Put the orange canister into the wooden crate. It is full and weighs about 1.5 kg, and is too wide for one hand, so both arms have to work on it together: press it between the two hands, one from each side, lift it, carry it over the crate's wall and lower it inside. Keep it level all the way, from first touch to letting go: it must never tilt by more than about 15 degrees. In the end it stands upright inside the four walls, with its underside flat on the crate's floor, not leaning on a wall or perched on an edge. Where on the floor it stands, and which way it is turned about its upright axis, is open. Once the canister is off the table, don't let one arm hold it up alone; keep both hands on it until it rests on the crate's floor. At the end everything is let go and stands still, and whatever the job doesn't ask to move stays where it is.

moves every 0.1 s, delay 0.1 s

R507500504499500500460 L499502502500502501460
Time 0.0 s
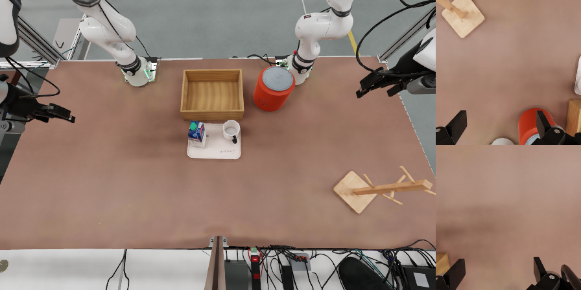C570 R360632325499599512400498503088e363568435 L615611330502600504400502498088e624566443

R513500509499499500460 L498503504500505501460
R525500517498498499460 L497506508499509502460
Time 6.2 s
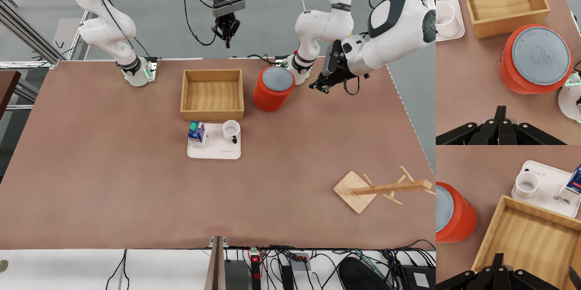C570 R511644423513594469407500463000e382567464 L601656376474593527531481593000e637568474

R544505519 L491509511497513508500
R537505519503499499500 L492508509497511507500
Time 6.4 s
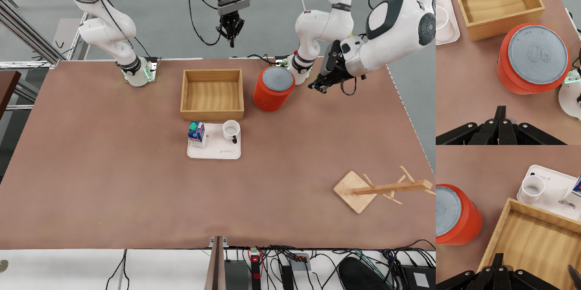C570 R516645425515593466408500461000e384568456 L600658377474592529537482591000e638568474

R538508521503499499500 L492508508497511507500
R540510519501499499500 L492509508497512507500
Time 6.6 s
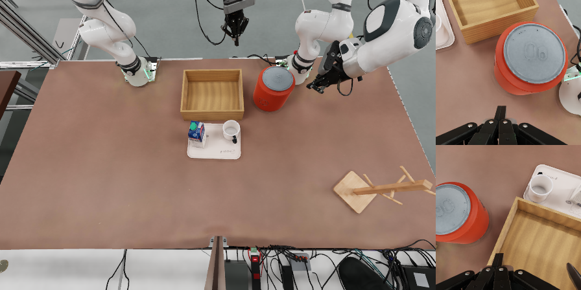C570 R521646428516593467408501460000e389570447 L600660379473592530543483589000e638568474

R542511520499499499500 L492511509497514507500
R535508518 L492509507498511506500
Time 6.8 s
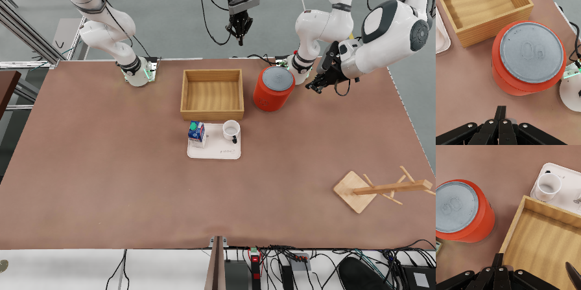C570 R527648431517593467409502458000e393573441 L599661380473591531549485586000e639568474

R535510517499500500500 L493510507498511506500
R537510515498500500500 L493512506498512506500
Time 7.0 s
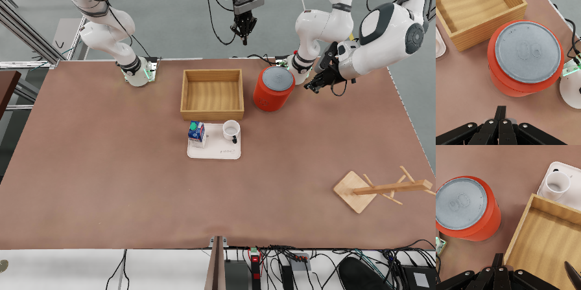C570 R532651435518593466410502457000e399576438 L599663381473591532554486583000e639568474

R541513516498499499500 L494514506498514507500
R535511514 L494512504498511506500
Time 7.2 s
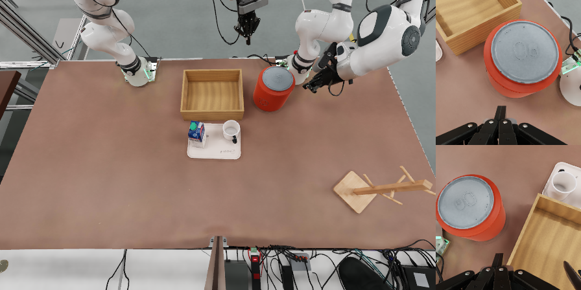C570 R536653437518592465410501456000e404579437 L598664382473590533559488580000e640568473

R535515513498500499500 L495513503498512505500
R536518511497500499500 L495514503498513505500
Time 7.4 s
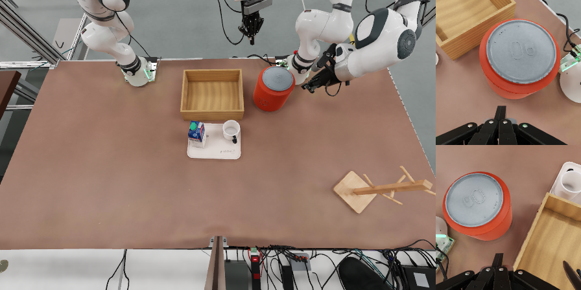C570 R541655440519592465411501454000e409583437 L598666383473590534564490576000e640568473

R539521513497500499500 L495516503498514505500
R532517511 L496514502499512504500
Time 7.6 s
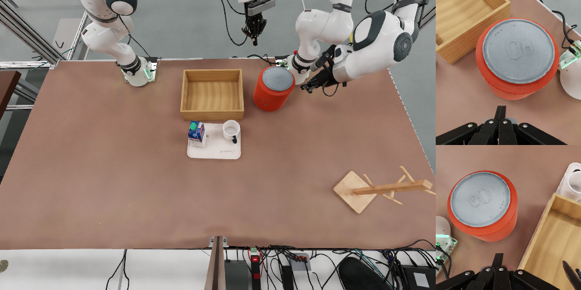C570 R546658441520591464412501453000e413586437 L597668384473590535569492572000e640567472

R531522509498500499500 L497515502499512504500
R529523505497500499500 L497515501499512504500
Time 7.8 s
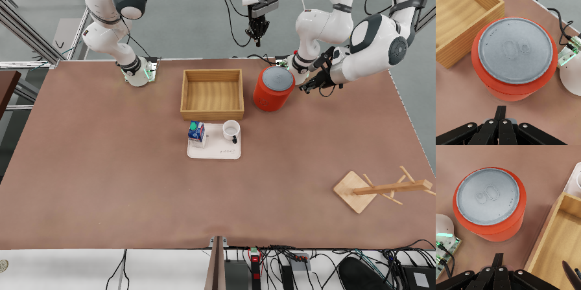C570 R551662444521591463412501452000e418590438 L597670385474589537573493568000e640567470

R527524503497501499500 L498515501498512504500
R525523503497501499500 L498514501499511504500
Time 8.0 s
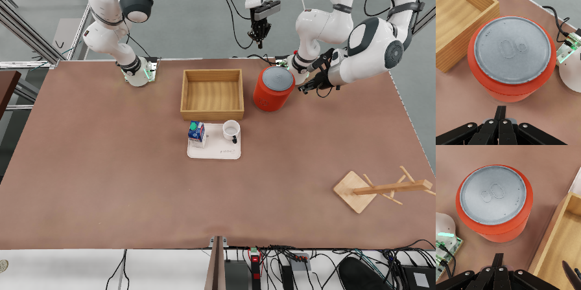C570 R554666445521590462413500451000e422593439 L597672385475589538577495564000e640567469

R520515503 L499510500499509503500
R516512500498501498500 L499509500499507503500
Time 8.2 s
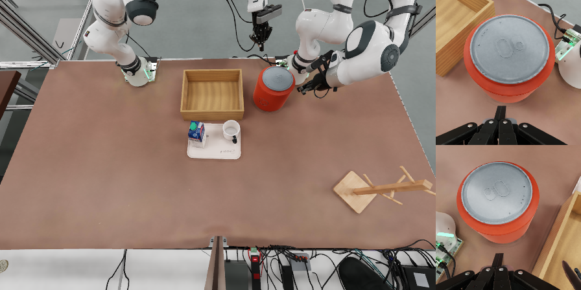C570 R557671446521590462413499450000e425596439 L596674386475589539580496560000e640567467

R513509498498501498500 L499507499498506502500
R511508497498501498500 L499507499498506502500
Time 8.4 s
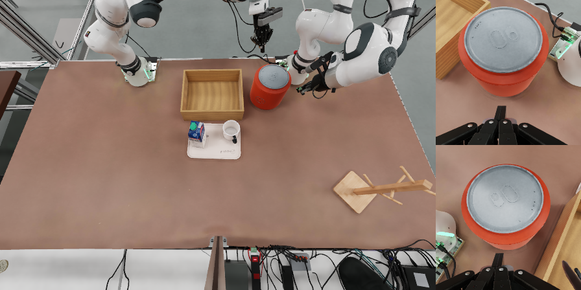C570 R558673446521590461413499450000e426599440 L596675386475588540582497557000e639566466

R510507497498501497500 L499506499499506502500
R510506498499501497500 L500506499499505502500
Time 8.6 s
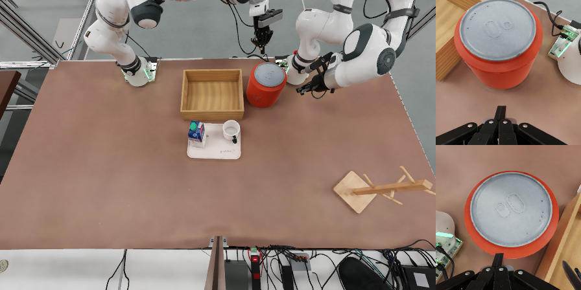C570 R559675445521589461414498450000e427599440 L596676386476588540583498555000e639566466

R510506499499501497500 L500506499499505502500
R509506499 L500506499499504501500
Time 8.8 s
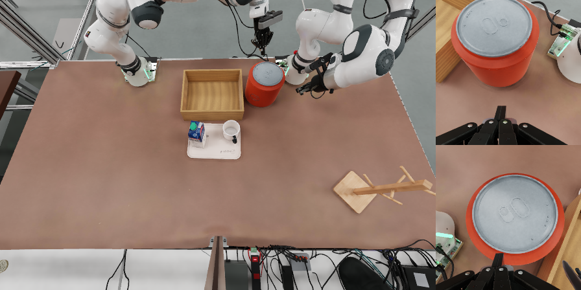C570 R559676445521589461414498450000e428600440 L596676386476588540584498554000e639566466

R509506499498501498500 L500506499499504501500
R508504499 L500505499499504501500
